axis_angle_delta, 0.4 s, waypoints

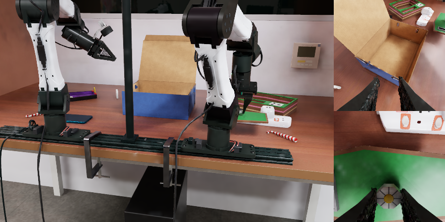R 183 -304 82, 24 -2 -97, -5 -100 1, 28. L 308 178 219, 36 -77 -53, -91 -42 0, 24. Camera -749 -257 367, 93 19 -31, 20 -98 1

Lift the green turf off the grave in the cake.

right position: -1.7 1.5 -3.4; rotation: 0.04 -0.20 0.98 4.6; gripper: 0.0
left position: 0.0 0.0 0.0; rotation: -0.18 0.98 0.08 0.1; gripper: 2.4
